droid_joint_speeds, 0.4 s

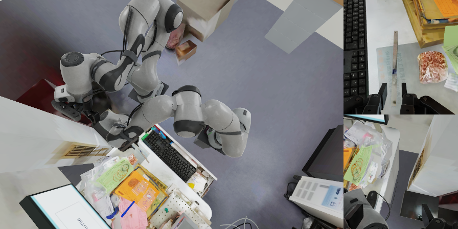R joints -4 -65 -6 -162 -3 127 -10, 349 -358 396, 48 -2 -88, 3 -100 4, 88. L joints -76 42 17 -97 13 116 -140, 353 -156 49, 18 49 -85, 94 -34 1, 26. Camera 270 86 1169, -21 -13 -97, -53 85 0

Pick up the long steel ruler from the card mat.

[0.00, 0.00, 0.00, 0.00, 0.00, 0.00, 0.00, 0.01, -0.01, 0.01, 0.01, 0.01, 0.00, -0.01, 0.00, 0.71]
